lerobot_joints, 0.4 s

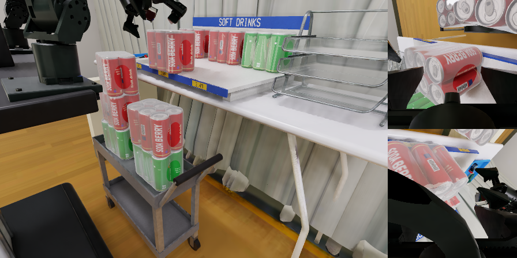R joints 22 85 48 6 -25 22, 363 -26 233, 52 68 -52, -42 73 53, 86. L joints -1 115 87 -62 46 5, 369 124 190, -7 -72 -69, 3 69 -72, 86. Camera -86 -667 205, 61 65 -45, 73 -68 2
{"right_j1.pos": 22.0, "right_j2.pos": 84.8, "right_j3.pos": 47.6, "right_j4.pos": 6.1, "right_j5.pos": -25.3, "right_j6.pos": 21.5, "right_grip.pos": 100, "left_j1.pos": -0.6, "left_j2.pos": 114.7, "left_j3.pos": 86.5, "left_j4.pos": -61.8, "left_j5.pos": 45.8, "left_j6.pos": 4.8, "left_grip.pos": 100}

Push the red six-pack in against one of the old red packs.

{"right_j1.pos": 32.9, "right_j2.pos": 84.0, "right_j3.pos": 51.5, "right_j4.pos": -2.0, "right_j5.pos": -16.8, "right_j6.pos": 33.4, "right_grip.pos": 100, "left_j1.pos": 5.4, "left_j2.pos": 102.8, "left_j3.pos": 67.9, "left_j4.pos": -50.7, "left_j5.pos": 48.2, "left_j6.pos": 15.8, "left_grip.pos": 100}
